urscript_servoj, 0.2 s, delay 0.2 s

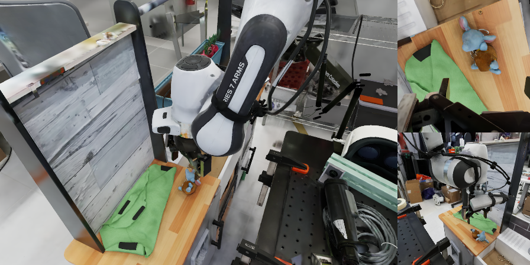R joints -8 45 3 -119 -13 169 -66, 577 -35 105, 9 -1 -100, -95 30 -9, 91. Camera 334 379 679, 33 -67 -67, -90 -44 0
servoj([-0.1479, 0.7838, 0.0574, -2.0706, -0.2271, 2.9514, -1.1580])
rq_move(0)

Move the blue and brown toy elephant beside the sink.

servoj([-0.1736, 0.7512, 0.0806, -2.1005, -0.2318, 2.9197, -1.1615])
